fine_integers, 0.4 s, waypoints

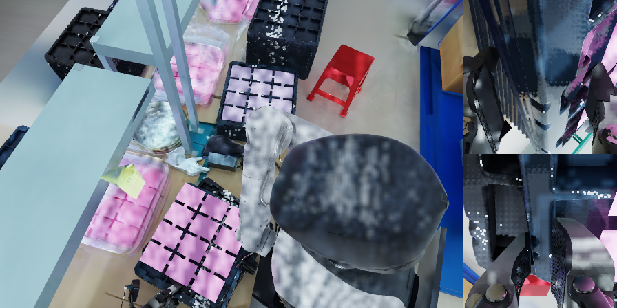R 188 -41 107, 0 -22 -97, 100 -1 0, 12. L 355 259 92, -26 -69 -68, 0 -70 71, 50. Camera 185 172 1146, 20 -40 -89, -89 -45 0
18774,-4094,10748,21070,20951,-2378,1191,35549,25893,9165,23327,-1251,-3112,4977

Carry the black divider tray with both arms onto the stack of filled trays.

18771,-4061,10760,21069,20952,-2379,0,35675,25945,9306,23351,-1285,-3066,4705
